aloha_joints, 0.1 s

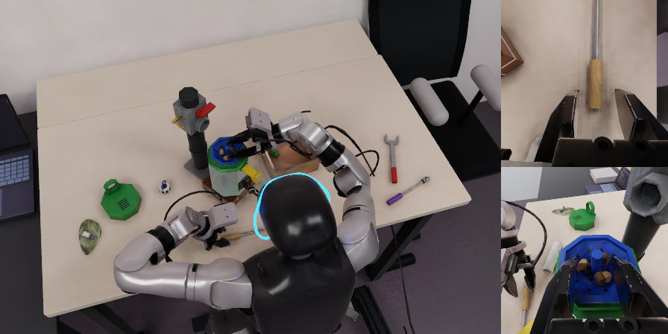R joints -73 -36 26 10 39 47 54, 345 31 194, 17 92 -37, 98 -19 -1, 32. L joints -69 83 -80 -30 -45 25 -39, 198 96 28, -1 -51 -86, -100 1 1, 35. Camera -237 159 1067, 50 -15 -85, -29 -96 0
[-1.196, 1.452, -1.404, -0.526, -0.779, 0.436, -0.675, 0.41, -1.270, -0.626, 0.459, 0.168, 0.686, 0.816, 0.942, 0.37]

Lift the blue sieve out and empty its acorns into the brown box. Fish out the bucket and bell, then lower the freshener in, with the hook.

[-1.178, 1.411, -1.418, -0.527, -0.757, 0.445, -0.630, 0.41, -1.281, -0.588, 0.474, 0.187, 0.670, 0.811, 0.913, 0.39]
